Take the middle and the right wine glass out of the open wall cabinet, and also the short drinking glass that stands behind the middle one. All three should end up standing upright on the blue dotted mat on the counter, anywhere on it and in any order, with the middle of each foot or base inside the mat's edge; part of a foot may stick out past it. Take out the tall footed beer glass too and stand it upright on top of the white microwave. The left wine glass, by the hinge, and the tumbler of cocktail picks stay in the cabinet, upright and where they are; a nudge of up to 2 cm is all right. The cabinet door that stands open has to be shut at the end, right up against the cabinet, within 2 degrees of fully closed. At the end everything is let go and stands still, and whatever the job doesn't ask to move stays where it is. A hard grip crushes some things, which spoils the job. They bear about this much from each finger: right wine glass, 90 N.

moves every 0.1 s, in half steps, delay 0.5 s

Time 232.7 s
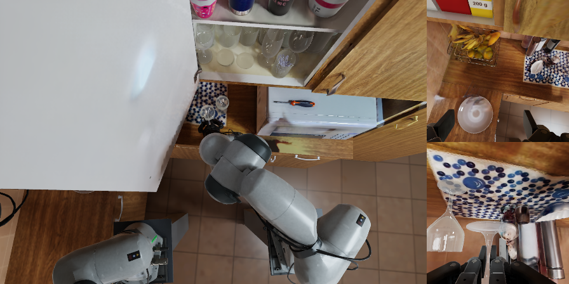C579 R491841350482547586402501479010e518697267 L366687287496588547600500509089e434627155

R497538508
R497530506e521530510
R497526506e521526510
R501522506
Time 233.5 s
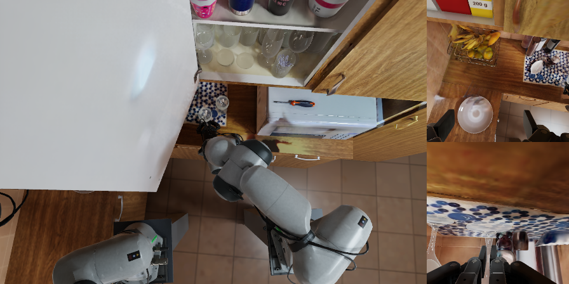C579 R488860353481547586402501478010e523717268 L366687287496588547600500509089e434627155

R500516502
R500512500
R500506498
R500506496
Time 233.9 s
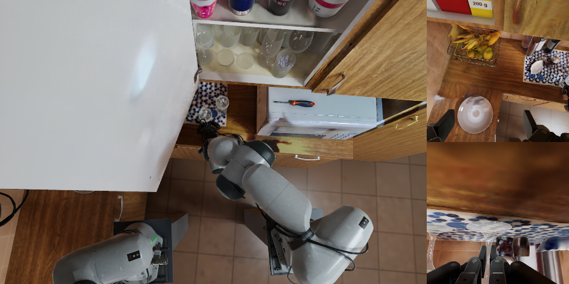C579 R488863354481547586403501478010e526722268 L366687287496588547600500509089e434627155

R500506496
R500506496
R500506496
R500506496
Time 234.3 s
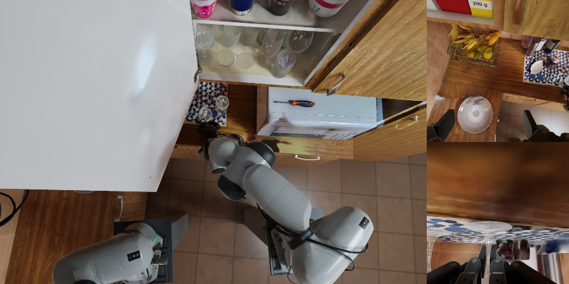C579 R488865355481546586403501478010e527724268 L366687287496588547600500509089e434627155

R500506496
R500506496
R500504496498500500540
R502504496498500500540
R503504494498500500540
R500496500500500502540
R505486472500500502538
R511474445500500500528
R520454418502498500519
